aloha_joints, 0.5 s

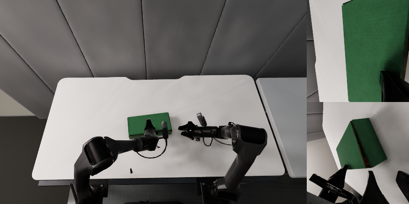R joints -11 116 -39 84 57 -58, 306 -160 73, 26 80 -54, -35 -45 -82, 39. L joints -58 113 -62 65 39 -25, 312 13 79, 59 0 -81, -80 -12 -58, 0. Camera -46 5 1025, 49 -1 -87, 0 -100 1
[-1.010, 1.965, -1.087, 1.128, 0.677, -0.442, 0.00, -0.193, 2.022, -0.675, 1.461, 0.995, -1.007, 0.39]

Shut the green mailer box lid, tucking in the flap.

[-1.007, 1.993, -1.070, 1.169, 0.657, -0.492, 0.00, -0.294, 1.962, -0.694, 1.371, 1.077, -0.979, 0.40]
